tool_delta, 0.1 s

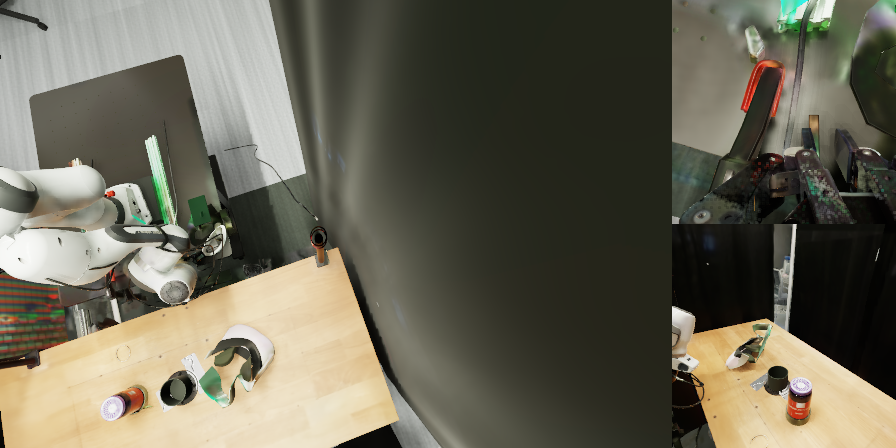R -519 1256 190, -26 88 40, 83 0 56, 20. Camera 1258, 0 97 24, 100 0 0

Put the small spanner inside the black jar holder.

R500496499500500500501
